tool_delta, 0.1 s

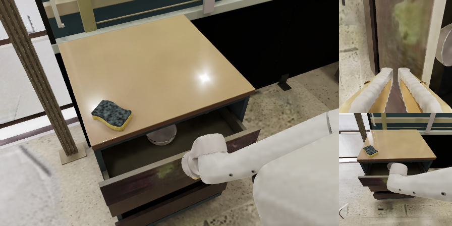R 58 831 506, -21 87 45, -37 -49 79, 8. Camera 939, 0 74 67, 100 0 0

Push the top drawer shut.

R501523514498500500501
